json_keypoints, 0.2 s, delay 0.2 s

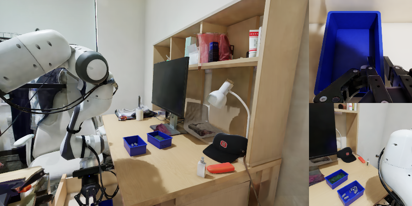R 311 55 -191, -14 -66 -74, -97 25 -4, 21. Camera 191 -551 390, 58 80 -16, 81 -59 2
{"arm": {"points": [327.1, 134.3, -102.3, 330.5, 50.2, -190.2, 291.1, 60.3, -192.0]}}

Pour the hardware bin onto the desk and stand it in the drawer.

{"arm": {"points": [305.7, 139.7, -53.7, 308.7, 55.7, -141.7, 269.5, 65.9, -143.5]}}
